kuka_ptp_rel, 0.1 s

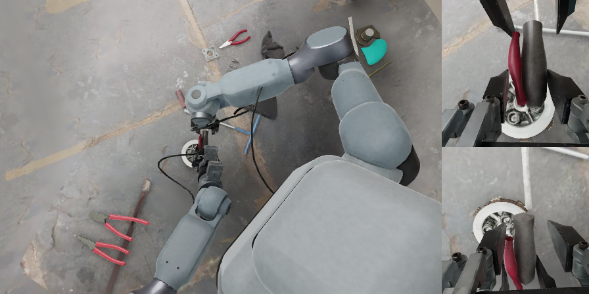R joints -20 53 -46 92 151 16 72, 367 -117 130, -6 7 -100, -79 -61 0, 43. L joints 39 -59 58 -100 -38 30 -34, 344 -73 126, 56 -42 -71, -77 -59 -25, 36. Camera 156 46 1332, 11 -13 -98, -76 -65 0

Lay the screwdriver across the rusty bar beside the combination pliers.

R: PTP_REL {A1 0.25, A2 -0.29, A3 0.20, A4 0.32, A5 0.42, A6 -0.11, A7 0.36}
R: GRIP(51.9)
L: PTP_REL {A1 -0.96, A2 0.06, A3 1.20, A4 0.01, A5 -1.24, A6 -0.56, A7 -0.80}
L: GRIP(0.0)
